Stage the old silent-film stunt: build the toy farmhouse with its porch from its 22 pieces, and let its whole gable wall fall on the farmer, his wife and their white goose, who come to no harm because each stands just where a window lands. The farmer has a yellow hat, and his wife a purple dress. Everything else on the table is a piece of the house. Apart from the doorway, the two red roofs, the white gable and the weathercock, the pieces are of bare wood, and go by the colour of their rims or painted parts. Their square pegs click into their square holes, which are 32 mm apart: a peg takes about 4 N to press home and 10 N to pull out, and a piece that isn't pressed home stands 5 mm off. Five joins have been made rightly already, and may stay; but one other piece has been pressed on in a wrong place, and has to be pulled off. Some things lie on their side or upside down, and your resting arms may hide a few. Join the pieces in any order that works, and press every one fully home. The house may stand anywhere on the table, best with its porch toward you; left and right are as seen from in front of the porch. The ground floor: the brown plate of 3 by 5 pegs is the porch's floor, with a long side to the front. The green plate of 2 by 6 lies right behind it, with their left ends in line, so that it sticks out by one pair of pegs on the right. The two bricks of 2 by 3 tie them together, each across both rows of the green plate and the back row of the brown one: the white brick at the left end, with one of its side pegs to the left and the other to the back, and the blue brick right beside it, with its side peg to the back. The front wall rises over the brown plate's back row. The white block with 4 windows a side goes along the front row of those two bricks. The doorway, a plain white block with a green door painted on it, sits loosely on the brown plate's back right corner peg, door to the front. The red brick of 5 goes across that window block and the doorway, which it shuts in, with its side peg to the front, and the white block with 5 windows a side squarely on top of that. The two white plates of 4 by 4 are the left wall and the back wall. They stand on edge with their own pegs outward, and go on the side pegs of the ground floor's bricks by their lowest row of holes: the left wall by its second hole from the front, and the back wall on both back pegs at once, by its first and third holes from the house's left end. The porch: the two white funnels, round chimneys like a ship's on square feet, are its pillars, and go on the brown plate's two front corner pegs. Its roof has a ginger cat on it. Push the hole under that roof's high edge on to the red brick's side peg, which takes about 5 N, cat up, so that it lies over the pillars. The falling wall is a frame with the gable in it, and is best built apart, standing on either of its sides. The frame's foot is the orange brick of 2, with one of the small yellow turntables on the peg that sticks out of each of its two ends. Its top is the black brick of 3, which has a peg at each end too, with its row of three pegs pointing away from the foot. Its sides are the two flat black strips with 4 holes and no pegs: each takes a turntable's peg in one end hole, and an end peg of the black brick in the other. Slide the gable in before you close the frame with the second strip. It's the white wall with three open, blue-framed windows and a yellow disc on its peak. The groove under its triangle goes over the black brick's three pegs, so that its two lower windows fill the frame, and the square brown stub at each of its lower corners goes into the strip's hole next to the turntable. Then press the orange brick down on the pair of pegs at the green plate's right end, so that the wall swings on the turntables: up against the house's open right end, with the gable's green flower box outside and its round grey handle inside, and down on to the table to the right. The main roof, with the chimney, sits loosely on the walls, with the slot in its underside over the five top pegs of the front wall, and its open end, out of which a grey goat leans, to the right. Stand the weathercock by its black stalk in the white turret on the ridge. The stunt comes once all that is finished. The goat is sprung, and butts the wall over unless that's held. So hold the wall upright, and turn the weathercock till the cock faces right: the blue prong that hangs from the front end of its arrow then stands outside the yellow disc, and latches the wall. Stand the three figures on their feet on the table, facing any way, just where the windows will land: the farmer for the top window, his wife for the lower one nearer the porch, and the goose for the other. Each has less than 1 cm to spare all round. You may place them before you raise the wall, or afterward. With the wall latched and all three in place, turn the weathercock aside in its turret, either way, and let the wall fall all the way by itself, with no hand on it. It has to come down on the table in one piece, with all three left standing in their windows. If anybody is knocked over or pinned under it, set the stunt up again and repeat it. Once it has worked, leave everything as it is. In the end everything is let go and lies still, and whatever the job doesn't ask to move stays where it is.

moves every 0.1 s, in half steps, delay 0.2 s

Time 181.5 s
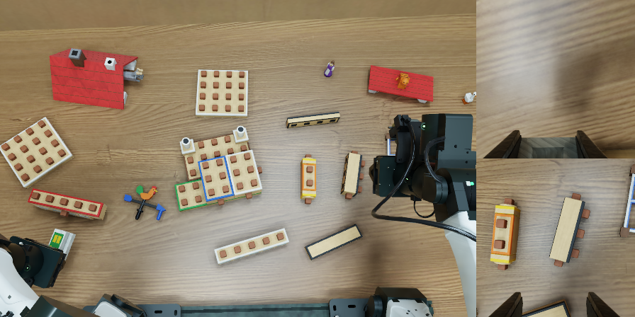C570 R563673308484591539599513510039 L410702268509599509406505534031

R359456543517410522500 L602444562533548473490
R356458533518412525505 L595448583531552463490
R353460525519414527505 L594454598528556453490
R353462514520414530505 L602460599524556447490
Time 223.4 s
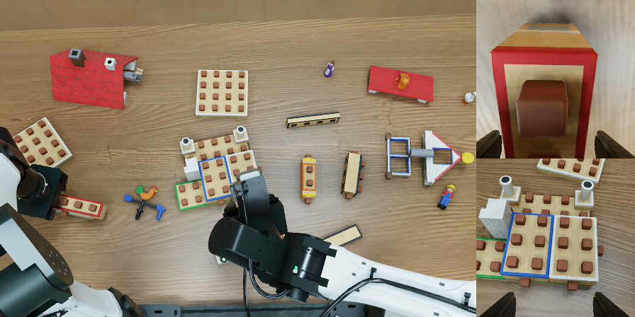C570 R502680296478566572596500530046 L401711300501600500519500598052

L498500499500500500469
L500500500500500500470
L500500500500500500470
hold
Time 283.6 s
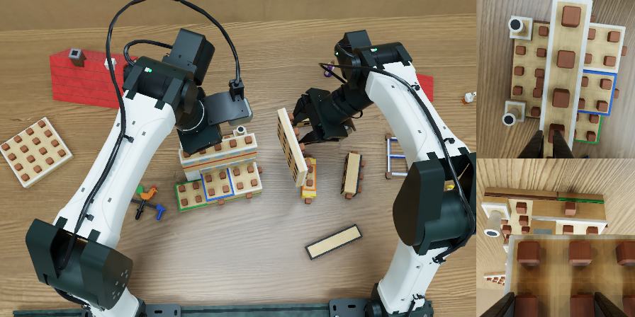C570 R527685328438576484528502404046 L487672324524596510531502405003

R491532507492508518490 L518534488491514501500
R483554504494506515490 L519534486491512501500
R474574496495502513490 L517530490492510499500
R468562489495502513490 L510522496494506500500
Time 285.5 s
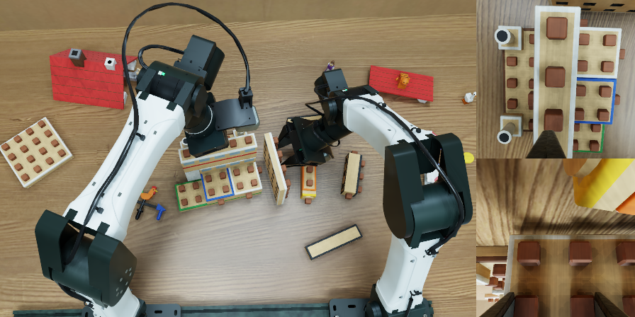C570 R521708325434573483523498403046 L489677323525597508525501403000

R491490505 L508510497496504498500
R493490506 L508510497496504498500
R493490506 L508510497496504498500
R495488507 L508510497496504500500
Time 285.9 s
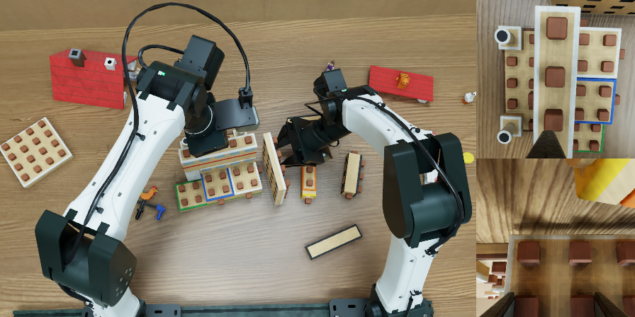C570 R520708324433572483523498403046 L489677323525597508525501403000

R495488507 L508510497496504498500
R495488507 L507508499
R495488507 L505506498
R495488507 L505506498
R495488507 L505506498
R495490507 L505506498
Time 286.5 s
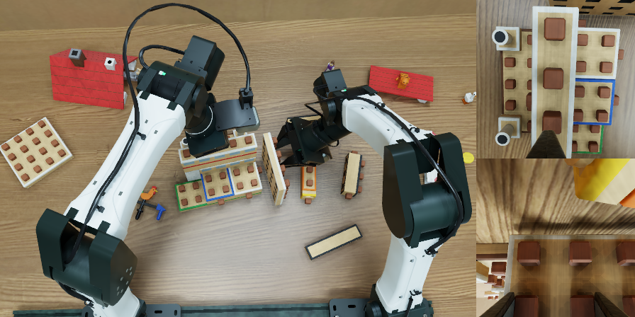C570 R520707324433572483523498403046 L489677323525597507525500403000

R498494504 L505506498
L505506498
L504506500
L503504499
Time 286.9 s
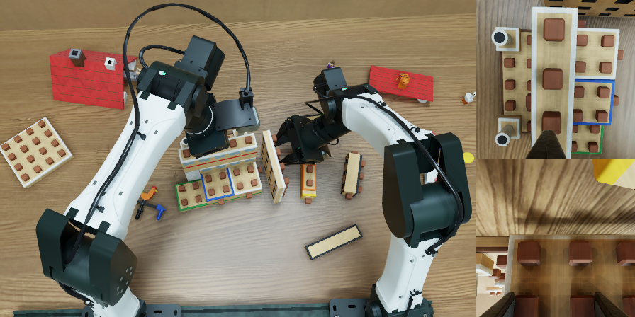C570 R519706325432571484523499403046 L489677323525597507525500403000

hold
hold
hold
L500506500
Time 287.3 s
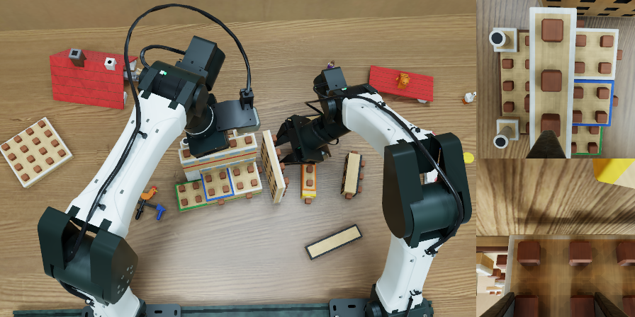C570 R519706325432571484523499403046 L489678323525597506524499403000

L503512499
L501520498
L501524498
L500526496495500502500
L499526491492502503500
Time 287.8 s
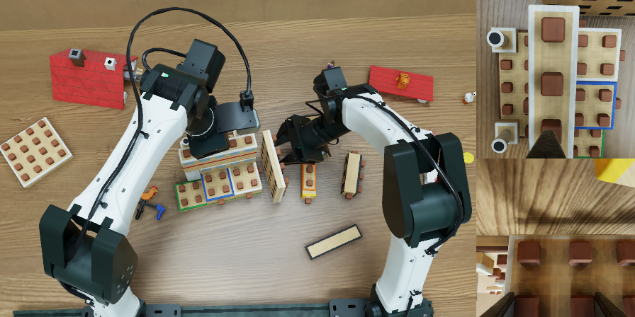C570 R519706325432571484523499403046 L489681323526597506524499403000

L500518494495502502500
L500526489491502505500
L501534487489502506500
L499540487487502505500
L499540487487502505500
L500544485484502506500
L499550482484502508500
L500556480482502508500
L498560478479502509500
L498560478479502509500
L498560478481502509500
L498560478481502509500
L498560478479502509500
L498560478479502509500
L498560478479502509500
L498560478481502509500
L498560478481502509500
R498498499501500503490 L498560478479502509500
R496496500 L498560478479502509500
R493496497 L498560478481502509500
R493496497 L498560478481502509500
R493498497 L498560478479502509500
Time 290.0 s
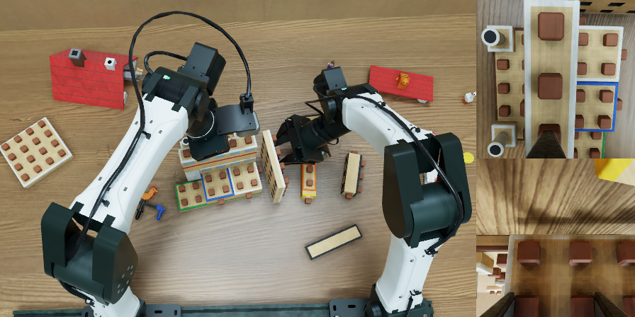C570 R519706325432571484523499403046 L489682323525597505524499403000

R493498497 L498560478479502509500
R493498497 L498560478481502509500
R493498497 L498560478479502509500
R493498497 L498560478479502509500
R494498498 L498560478481502509500
R497498497 L498560478481502509500
R500498496 L498560478479502509500
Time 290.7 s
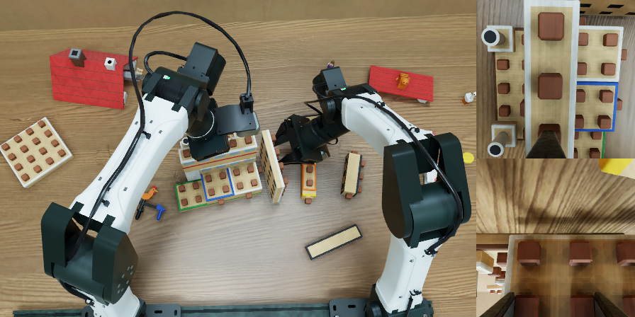C570 R518706325431571484523499403046 L489682323525597505524499403000

L498560478479502509500
L498560478479502509500
L498560478481502509500
L498560478481502509500
L498560478479502509500
L498560478479502509500
L498560478479502509500
L498560478481502509500
L498560478481502509500
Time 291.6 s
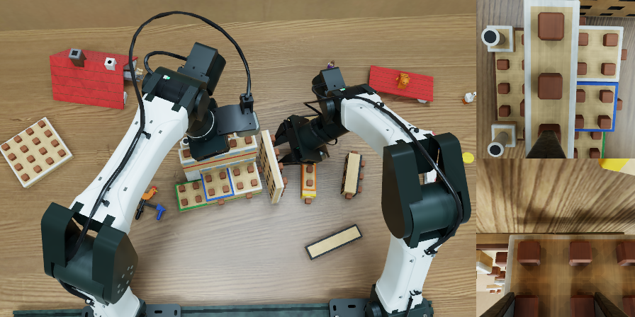C570 R518706325431571483522499403046 L489682323525597505524499403000

R500496500 L498560478479502509500
L498560478479502509500
L498560478481502509500
L498560478481502509500
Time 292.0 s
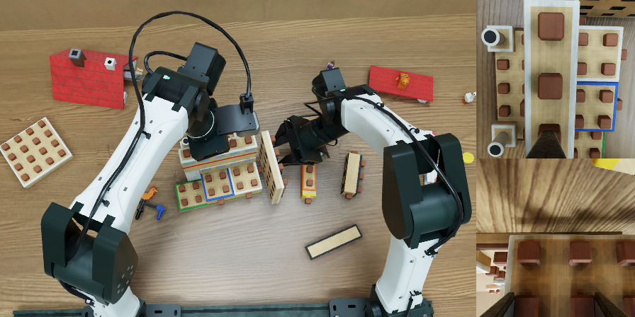C570 R518706325431571483523499403046 L489682323525597505524499403000

L498560478479502509500
R499500502 L498560478479502509500
R500498504 L498560478481502509500
R498498504 L498560478479502509500
R498498504 L498560478479502509500
R498498504 L498560478481502509500
R498498504 L498560478481502509500
R498498504 L498560478479502509500
R498498504 L498560478479502509500
R498498504 L498560478481502509500
R500498504 L498560478481502509500
R500498504 L498560478479502509500
R500498504 L498560478479502509500
R500498504 L498560478481502509500
R500498504 L498560478479502509500
R500498504 L498560478479502509500
L498560478481502509500
L498560478481502509500
L498560478479502509500
L498560478479502509500
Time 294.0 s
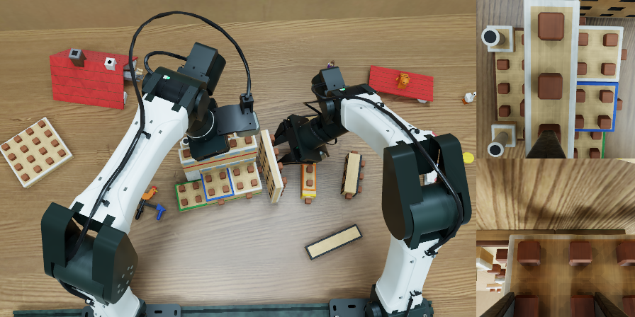C570 R518706325431571484523500403046 L489682323525597505524499403000

R498502499 L498560478481502509500
R497502497 L498560478481502509500
R495502496 L498560478479502509500
R493502495 L498560478479502509500
R493502495 L498560478481502509500
R495502496 L498560478481502509500
R496502498 L498560478479502509500
L498560478479502509500
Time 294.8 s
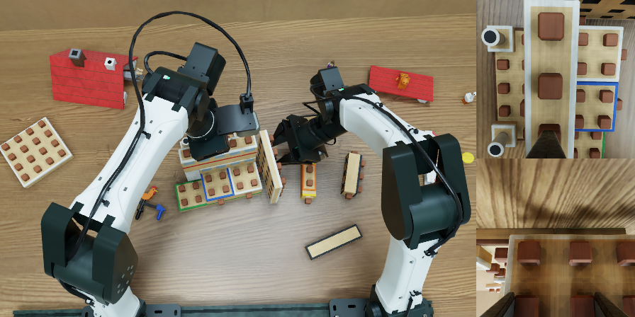C570 R517705325431571483523499403046 L489682323525597505524499403000

L498560478481502509500
L498560478481502509500
L498560478479502509500
L498560478479502509500
L498560478481502509500
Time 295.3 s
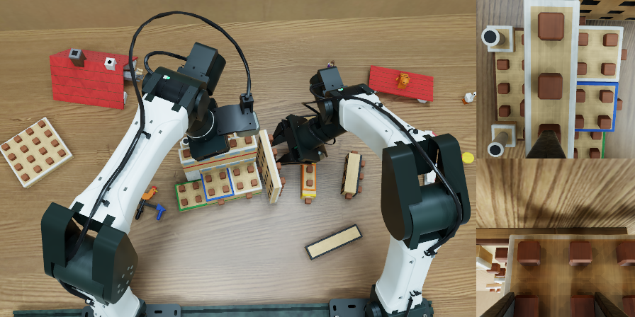C570 R517705325431571484523499403046 L489682323525597505524499403000

L498560478479502509500
R500502496 L498560478479502509500
R500502494 L498560478481502509500
R500500496 L498560478481502509500
R500502496 L498560478479502509500
